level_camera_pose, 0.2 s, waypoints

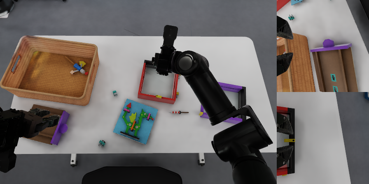R 125 798 483, 8 87 49, 98 1 -19, 25. L -299 711 207, 17 87 46, -93 0 36, 31. Camera 872, 2 92 39, 100 -2 0
R531699371508587549598501481025 L425678302517587546407500536031

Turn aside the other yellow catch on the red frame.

R531700371508587549598501481026
